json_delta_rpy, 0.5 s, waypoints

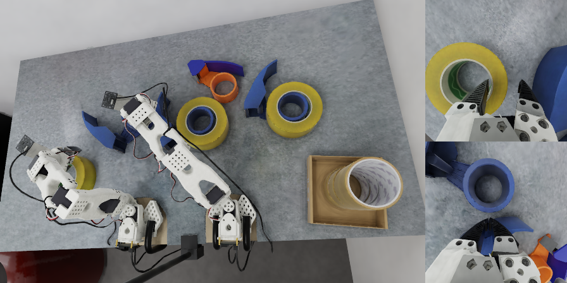R 251 78 59, 24 17 -95, 92 -34 18, 0. L 138 303 59, 22 25 -94, 81 -58 3, 46. Camera -19 -200 700, 26 18 -95, -4 -98 -19

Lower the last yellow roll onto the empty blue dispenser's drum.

{"right": {"position": {"x": 19.4, "y": -53.1, "z": -7.1}, "rotation": {"roll": -2.5, "pitch": 3.5, "yaw": -9.1}}, "left": {"position": {"x": 2.8, "y": -4.2, "z": -20.7}, "rotation": {"roll": -0.6, "pitch": 0.5, "yaw": -0.2}, "grip": 0.42}}
